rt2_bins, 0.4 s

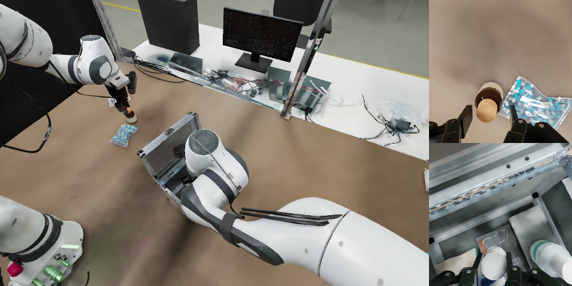R 404 197 91, 13 17 -98, 81 -58 1, 32. L 567 705 93, -1 -1 -100, -81 -59 1, 52. Camera 134 -9 792, 52 27 -81, 46 -89 0

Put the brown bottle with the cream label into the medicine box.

0 128 128 117 127 128 128 255 128 128 128 128 128 128 103
